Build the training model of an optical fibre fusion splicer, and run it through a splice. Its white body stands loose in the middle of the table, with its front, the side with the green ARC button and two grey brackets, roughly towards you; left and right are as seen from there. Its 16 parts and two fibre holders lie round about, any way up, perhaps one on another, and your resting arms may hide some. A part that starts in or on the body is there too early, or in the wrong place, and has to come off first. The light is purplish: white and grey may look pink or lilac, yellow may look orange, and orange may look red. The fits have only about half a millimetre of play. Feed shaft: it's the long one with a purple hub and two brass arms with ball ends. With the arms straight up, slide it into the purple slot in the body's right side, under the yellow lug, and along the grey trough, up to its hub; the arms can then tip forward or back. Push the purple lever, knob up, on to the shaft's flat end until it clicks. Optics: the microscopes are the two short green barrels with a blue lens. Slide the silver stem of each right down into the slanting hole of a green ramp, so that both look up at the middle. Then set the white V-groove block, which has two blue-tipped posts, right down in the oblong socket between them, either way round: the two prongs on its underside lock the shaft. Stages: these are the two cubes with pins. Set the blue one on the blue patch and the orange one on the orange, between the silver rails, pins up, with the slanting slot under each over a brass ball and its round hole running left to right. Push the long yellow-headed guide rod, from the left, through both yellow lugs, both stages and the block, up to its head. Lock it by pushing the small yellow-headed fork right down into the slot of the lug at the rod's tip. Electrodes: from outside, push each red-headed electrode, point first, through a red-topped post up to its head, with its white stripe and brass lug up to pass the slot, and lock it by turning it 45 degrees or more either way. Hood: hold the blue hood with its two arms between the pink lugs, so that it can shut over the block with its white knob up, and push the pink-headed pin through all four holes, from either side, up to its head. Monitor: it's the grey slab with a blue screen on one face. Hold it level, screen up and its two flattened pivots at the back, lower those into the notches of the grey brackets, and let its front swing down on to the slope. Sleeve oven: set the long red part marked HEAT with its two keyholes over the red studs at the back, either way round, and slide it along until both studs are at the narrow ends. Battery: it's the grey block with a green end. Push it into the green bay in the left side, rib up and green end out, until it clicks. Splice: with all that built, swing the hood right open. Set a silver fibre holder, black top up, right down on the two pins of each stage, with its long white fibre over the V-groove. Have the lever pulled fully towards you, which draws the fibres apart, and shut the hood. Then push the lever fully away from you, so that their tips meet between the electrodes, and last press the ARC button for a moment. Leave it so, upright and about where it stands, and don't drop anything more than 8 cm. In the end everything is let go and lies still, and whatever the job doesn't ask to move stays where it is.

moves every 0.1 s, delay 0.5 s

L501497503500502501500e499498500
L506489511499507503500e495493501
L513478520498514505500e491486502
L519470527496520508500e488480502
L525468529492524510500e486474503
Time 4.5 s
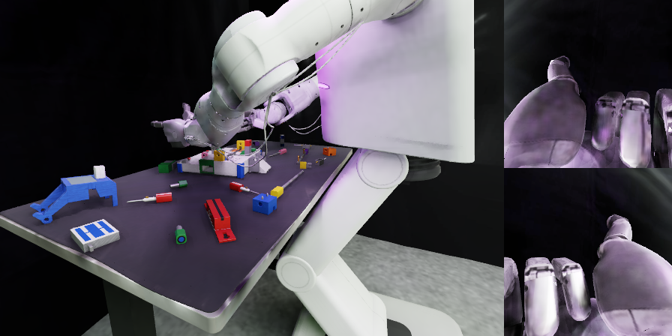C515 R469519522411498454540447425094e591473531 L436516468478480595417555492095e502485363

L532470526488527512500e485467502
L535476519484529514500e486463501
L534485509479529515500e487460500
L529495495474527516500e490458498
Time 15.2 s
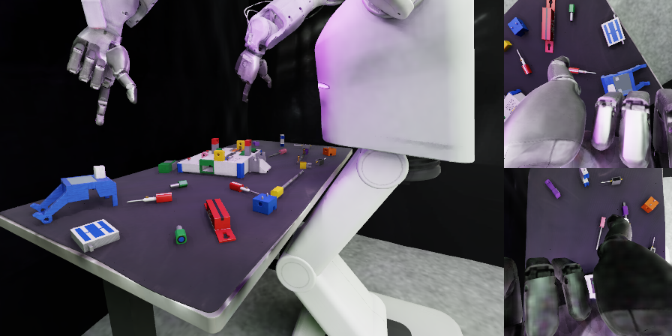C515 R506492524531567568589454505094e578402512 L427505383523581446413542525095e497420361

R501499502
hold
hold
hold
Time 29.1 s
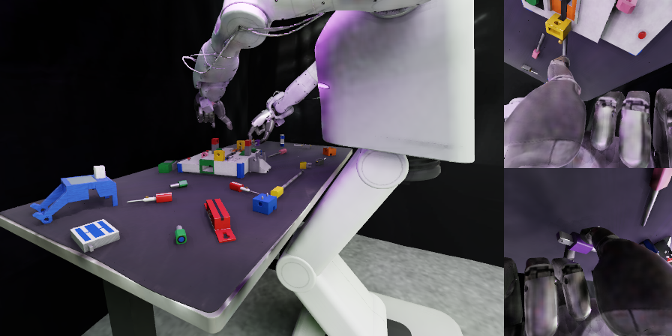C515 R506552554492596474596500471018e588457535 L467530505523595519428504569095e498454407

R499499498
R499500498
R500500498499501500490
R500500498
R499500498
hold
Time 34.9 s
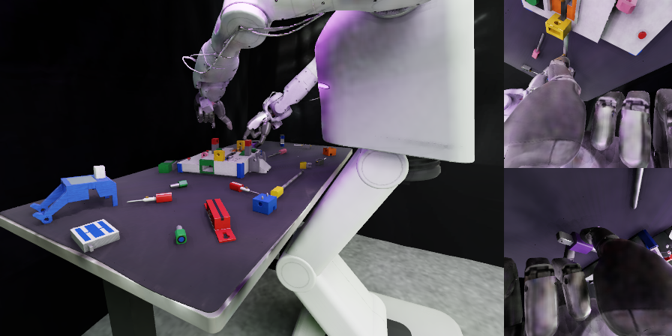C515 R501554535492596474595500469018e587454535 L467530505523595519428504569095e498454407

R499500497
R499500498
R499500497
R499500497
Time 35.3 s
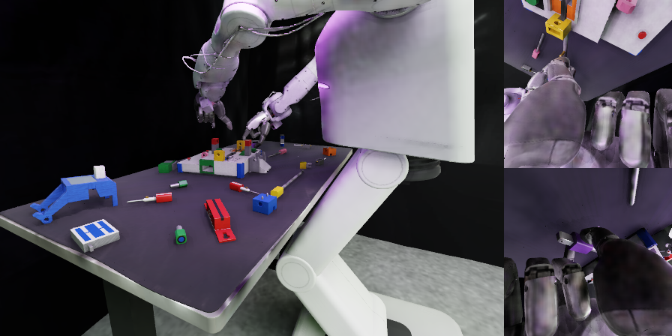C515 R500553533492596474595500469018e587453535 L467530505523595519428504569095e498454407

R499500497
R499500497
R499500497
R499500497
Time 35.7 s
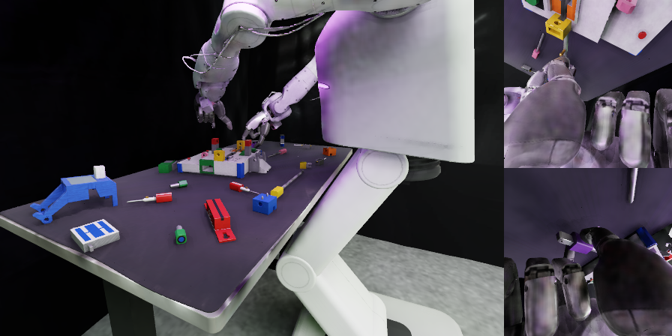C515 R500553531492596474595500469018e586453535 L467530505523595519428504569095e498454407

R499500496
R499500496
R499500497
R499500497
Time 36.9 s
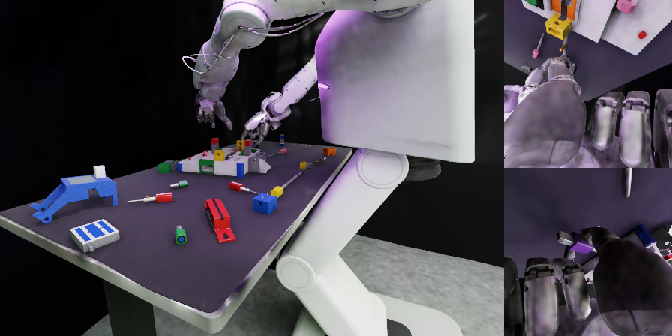C515 R499553528492596474595500469018e585453535 L467530505523595519428504569095e498454407

R497501491
R496501489
R496500489
R497500491
R498500494
R498500494
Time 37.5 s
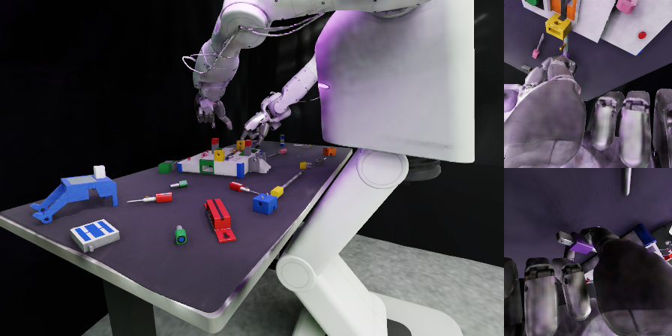C515 R498554526491596474595500468018e585453534 L467530505523595519428504569095e498454407

R497500493
R497500493
R498500494
R498500495
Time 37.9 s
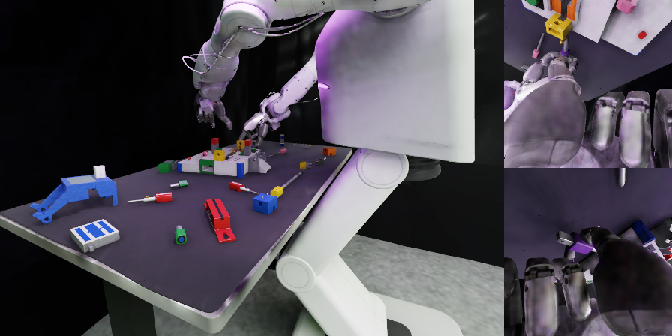C515 R497554523491596474595501468018e584453534 L467530505523595519428504569095e498454407

R498500495
R499500495
R499500496
R499500497
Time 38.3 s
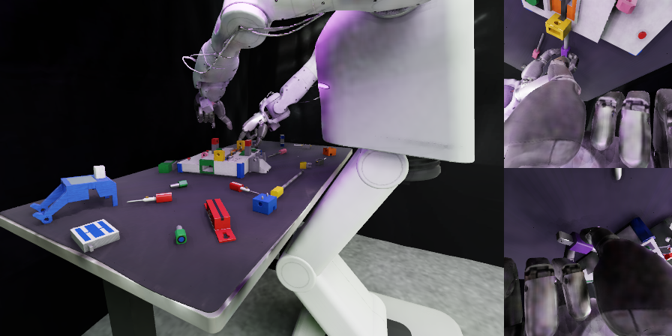C515 R496554520491596474595501468018e583453534 L467530505523595519428504569095e498454407

R499500497
R499500497
R499500497
R499500497
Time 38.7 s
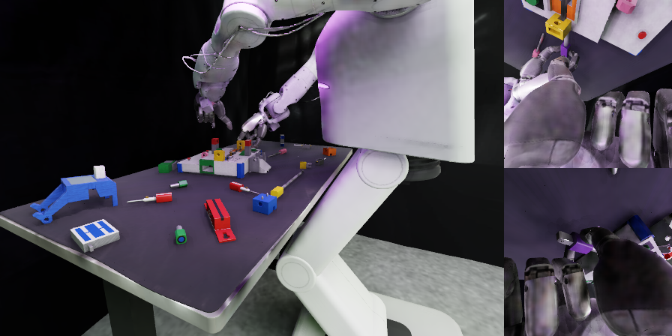C515 R496554518491596474595501468018e583453533 L467530505523595519428504569095e498454407

R499500497
R499500497
R499500496
R499500496
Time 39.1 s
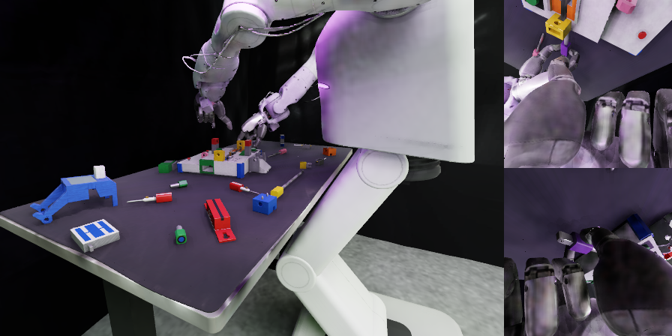C515 R495554517491596474595501468018e582453533 L467530505523595519428504569095e498454407

R499500497
R499500497
R499500497
R499500498
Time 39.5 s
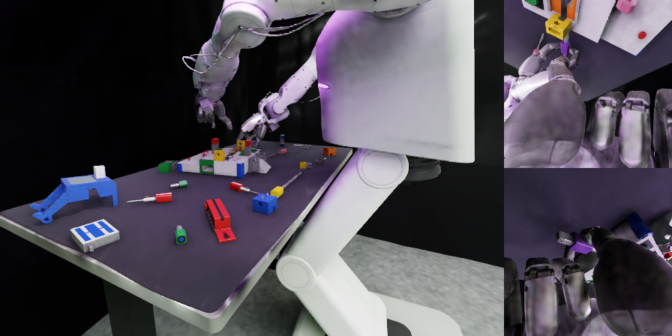C515 R495554515491596474595501468018e582453533 L467530505523595519428504569095e498454407

hold
hold
hold
hold
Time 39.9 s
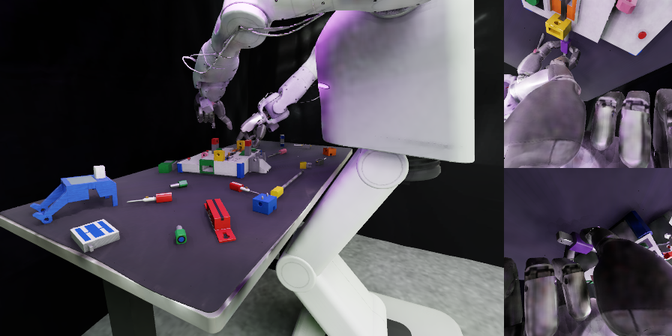C515 R494554514491596474595501468018e581453533 L467530505523595519428504569095e498454407

R499500498
R499500495501499501490
R498500493
R498500493
R498500492
R498500492
R498500493
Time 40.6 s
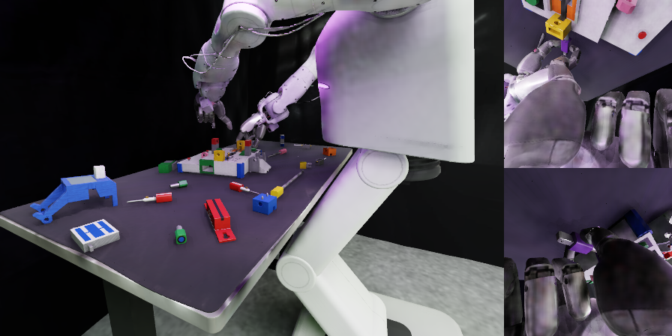C515 R494554513490596474595501468018e581453532 L467530505523595519428504569095e498454407

R499500496
R499500496
R499500495
R499499494
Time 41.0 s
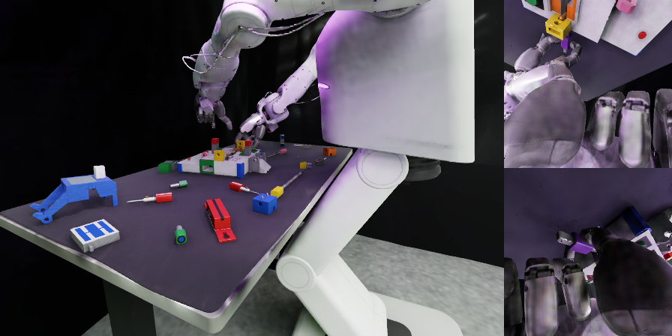C515 R493554510490596475595502469018e580453532 L467530505523595519428504569095e498454407

R499499495
R499500496
R499500496
R499500496
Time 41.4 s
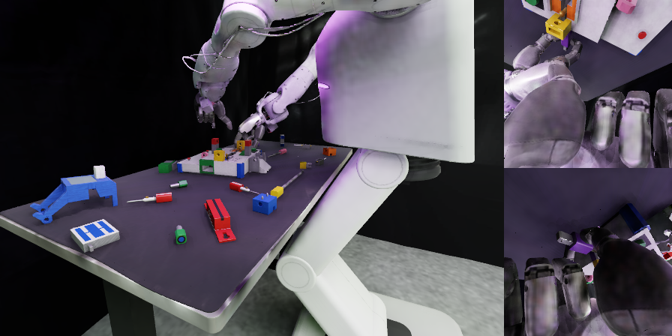C515 R493554509490596475595502469018e579453532 L467530505523595519428504569095e498454407

R499500497
R499500497
R499500496
R499500497
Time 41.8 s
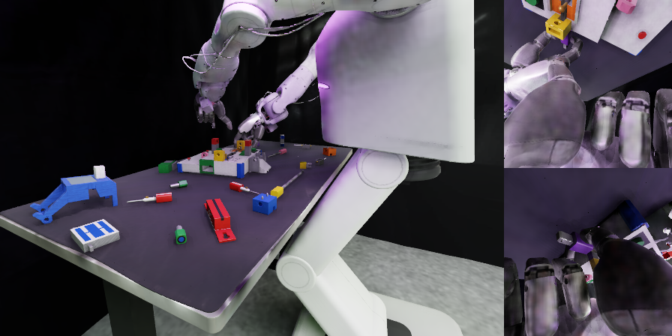C515 R492554507490596475595502469018e579453531 L467530505523595519428504569095e498454407

R500500497
R499500496
R499500496
R499500497
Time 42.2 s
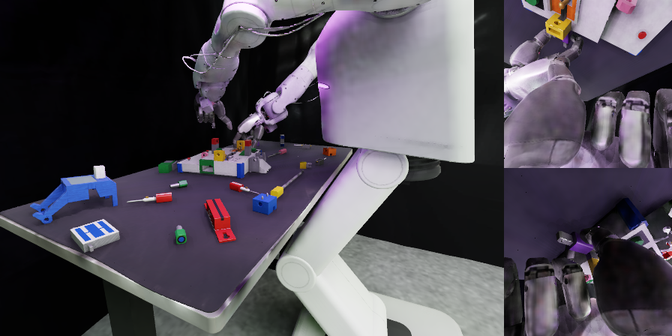C515 R492554506490596475595502469018e578453531 L467530505523595519428504569095e498454407

hold
hold
hold
hold
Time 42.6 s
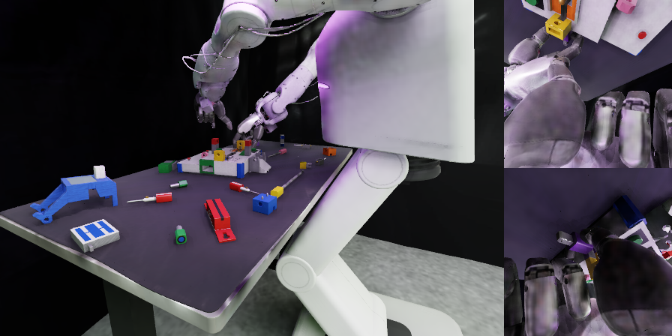C515 R491554505490596475595502469018e578453531 L467530505523595519428504569095e498454407

R500500499500500500521
R500500499500500500521
R500500500500500500514
hold
hold
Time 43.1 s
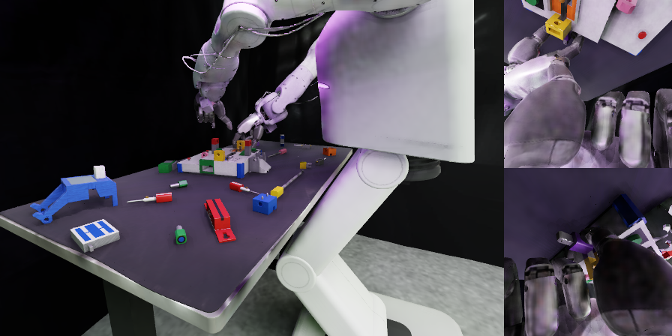C515 R491554504490596475595502469018e578453530 L467530505523595519428504569095e498454407

hold
hold
R501495501
R501489501
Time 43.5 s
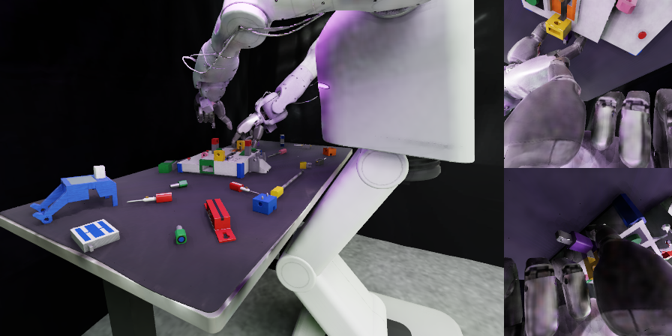C515 R491554504490596475595502469034e578453531 L467530505523595519428504569095e498454407

R501486502
R501486503
R500486503
R500489502
R500495501
hold
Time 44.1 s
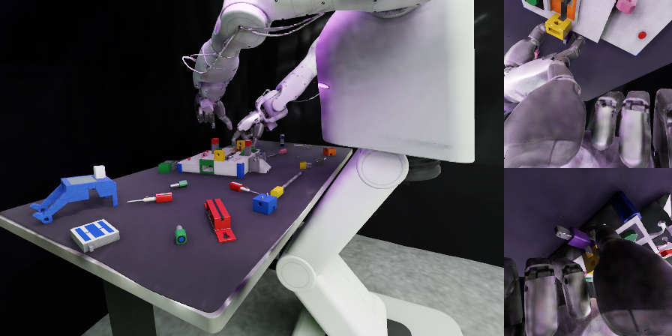C515 R492550504490596475595502469034e579451531 L467530505523595519428504569095e498454407

hold
hold
L486499485499501504500e495493490
L459498449498503510500e484479468
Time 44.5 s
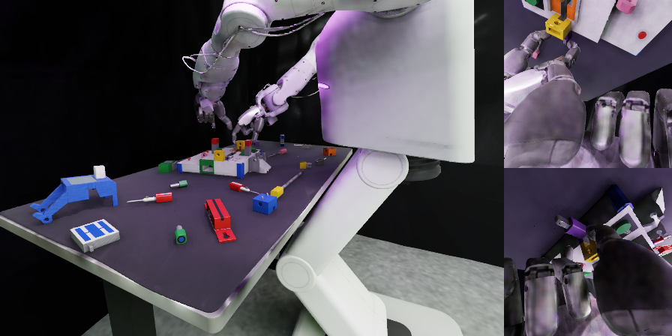C515 R492546505490596475595502469034e580448533 L467530505523595519428504569095e497453405

L443497421497503513500e480470450
L457497431498502509500e487476457
L482498468499501503500e495489480
L497499495
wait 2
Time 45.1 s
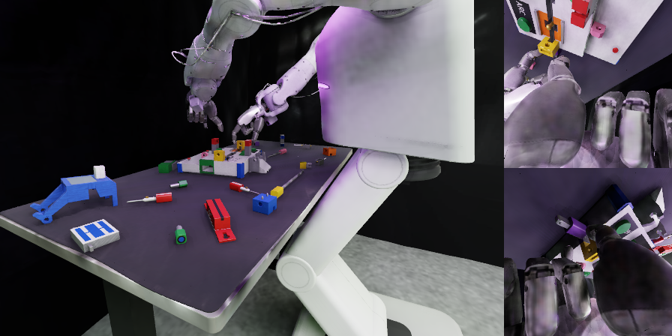C515 R492546505490596475595502469034e580448533 L453530486512598515431497572095e494449398

hold
L495505487499500502500e498500492
L482519451496501506500e495499474
L474535410493502508500e494498454
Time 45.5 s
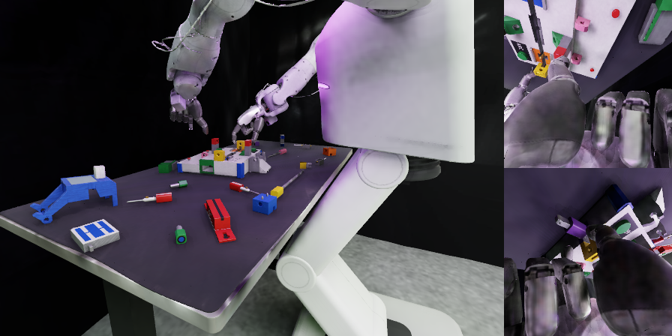C515 R492546505490596475595502469034e580448533 L448529478509599514431496572095e491444387

L483543387493504507500e497499441
L499544384494505504500e502500438
L513537403495504501500e506501447
L515521441498503500500e506501466
L506507477e503500486
L501501497
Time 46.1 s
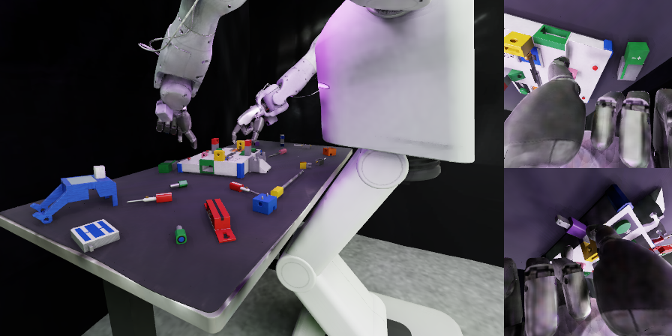C515 R492546505490596475595502469034e580448533 L441542444500600505435496576095e491444374

hold
hold
hold
hold
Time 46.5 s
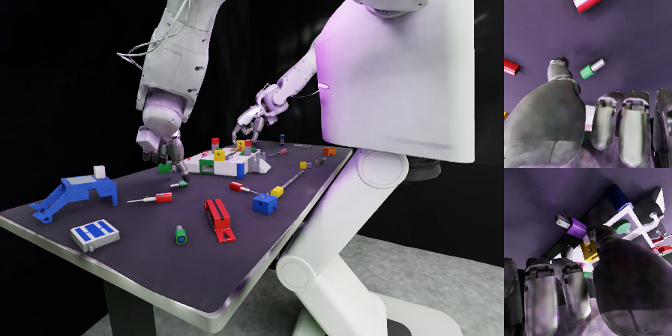C515 R492546505490596475595502469034e580448533 L446553417499600501439499579095e492444358

L499500500500500500460
L499500500500500500460
L500500500500500500460
L501500500500500500472
L500500500500500500486
hold
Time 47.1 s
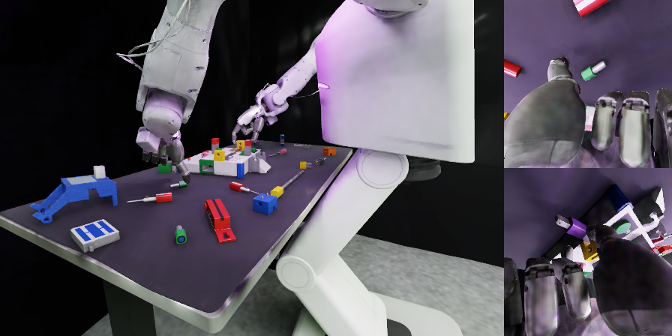C515 R492546505490596475595502469034e580448533 L446553417499600501439498579069e492444358

hold
hold
L500503500
L500505501
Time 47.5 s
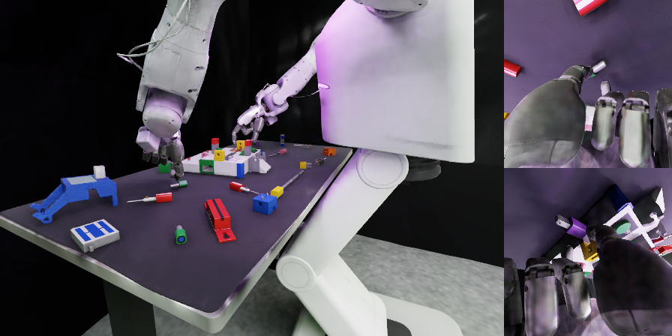C515 R492546505490596475595502469034e580448533 L446553417499600501439498579024e492444358

L500505501
L500505501
L500505501
L500504501
L499502500
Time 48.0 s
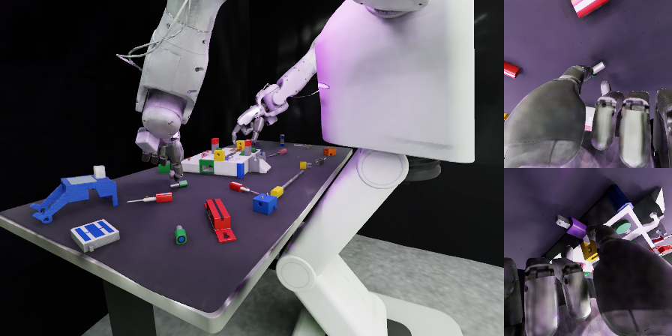C515 R492546505490596475595502469034e580448533 L446554417499600501439498579024e492445358

L499502500
L500503500
L500504500
L500504500
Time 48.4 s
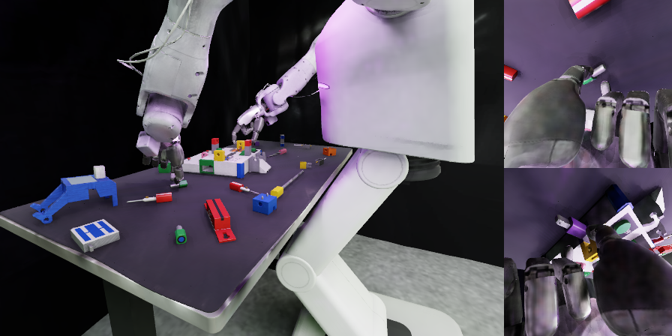C515 R492546505490596475595502469034e580448533 L446556417499600501439499580024e491446359

L500504501
L500503501
L500503500
L499503500
